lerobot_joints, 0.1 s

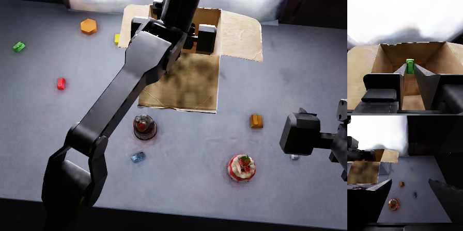R joints 1 69 74 -44 0 2, 352 -247 286, 78 1 -63, 0 -100 -2, 85. L joints -24 139 134 -37 -15 -13, 606 31 161, 76 -5 -65, -7 -100 0, 13. Camera 148 -1 747, 37 3 -93, 9 -100 0
{"right_j1.pos": 0.8, "right_j2.pos": 69.0, "right_j3.pos": 73.9, "right_j4.pos": -43.6, "right_j5.pos": -0.1, "right_j6.pos": 1.5, "right_grip.pos": 99, "left_j1.pos": -23.9, "left_j2.pos": 139.4, "left_j3.pos": 134.2, "left_j4.pos": -37.2, "left_j5.pos": -15.4, "left_j6.pos": -13.3, "left_grip.pos": 15}

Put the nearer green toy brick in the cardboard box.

{"right_j1.pos": 0.8, "right_j2.pos": 69.0, "right_j3.pos": 73.9, "right_j4.pos": -43.6, "right_j5.pos": -0.1, "right_j6.pos": 1.5, "right_grip.pos": 100, "left_j1.pos": -24.0, "left_j2.pos": 139.6, "left_j3.pos": 133.7, "left_j4.pos": -36.0, "left_j5.pos": -15.7, "left_j6.pos": -13.3, "left_grip.pos": 0}
